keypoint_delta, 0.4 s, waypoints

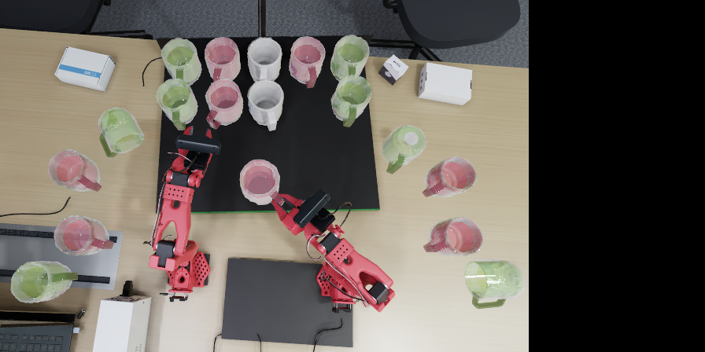R 39 774 150, -61 47 63, -72 -1 -69, 13. L -144 737 298, 15 53 84, 98 1 -18, 35. Camera 919, 0 97 25, 100 0 0

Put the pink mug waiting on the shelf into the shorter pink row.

R504412605558498529569498559 L498499500505500500496499501
